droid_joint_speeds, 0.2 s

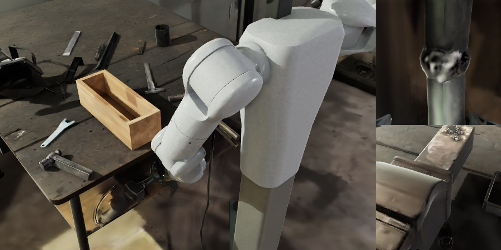R joints 13 56 -10 -127 54 30 49, 255 -395 540, 74 33 -58, 40 -92 -1, 81. L joints 65 -84 -3 -36 3 31 20, 433 74 39, 73 2 -68, -68 -1 -73, 45. Camera -446 660 1107, 60 -51 -62, -65 -76 0

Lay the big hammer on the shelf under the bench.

[0.00, 0.00, 0.00, 0.00, 0.00, 0.00, 0.00, 0.02, 0.00, 0.01, -0.02, 0.00, 0.00, -0.04, 0.00, 0.42]
